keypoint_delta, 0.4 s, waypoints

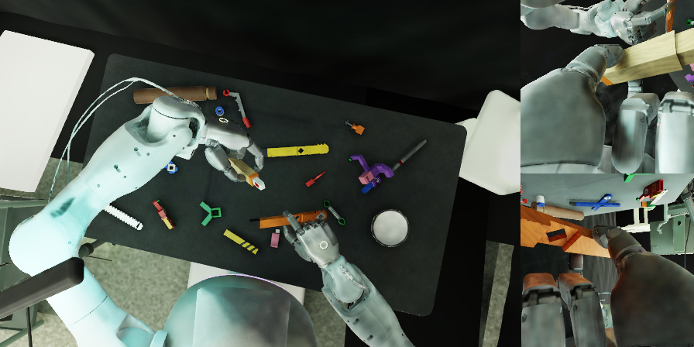R 67 1115 -84, -56 70 44, -4 51 -86, 23, tips -47 -81 197, -46 -112 198, -27 -79 96, -7 -82 91, 12 -87 82. L -31 930 33, 31 57 -76, 72 38 58, 15, tips -46 84 191, -49 112 194, -26 78 96, -7 82 92, 11 86 82. Camera 1287, 0 100 4, 100 0 0

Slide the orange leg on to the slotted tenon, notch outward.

R493485498485498480490477522 L503510496476496487498506506t499499501i500499500
